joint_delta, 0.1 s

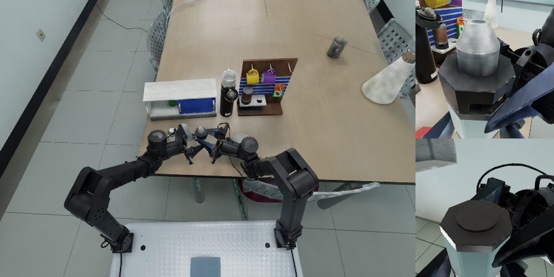R joints 26 107 40 78 -41 -174, 350 -4 186, 38 92 13, -93 38 1, 44. L joints -28 97 47 36 39 8, 348 0 153, 38 -90 -20, -92 -39 4, 44. Camera -88 -31 921, 50 0 -87, -3 -100 -2

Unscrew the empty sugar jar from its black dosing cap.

R500500500500500500490 L500500500500500500488
